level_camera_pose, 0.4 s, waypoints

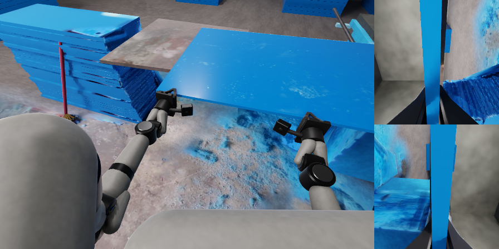R 419 447 459, 34 4 94, 0 -100 5, 11. L -55 455 610, 32 1 95, 1 100 -1, 11. Base. Camera 449, 0 73 68, 100 0 0
R605612365534504594500400505011 L486614402532501595501600499011 B500500500

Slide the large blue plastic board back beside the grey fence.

R611611362536504593500400505000 L493614403532501595501600499000
